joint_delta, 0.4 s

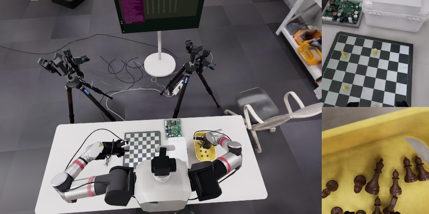R joints -45 -67 65 -71 94 -42 29, 312 -389 55, 3 9 -100, 96 -30 0, 30. L joints 8 82 -2 -119 -61 -45 -10, 253 243 277, 16 -70 -70, -98 -22 0, 30. Camera -90 7 1497, 48 -2 -88, -6 -100 -1

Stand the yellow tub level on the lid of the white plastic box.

R495448496433498480552499 L501500501500501499501501
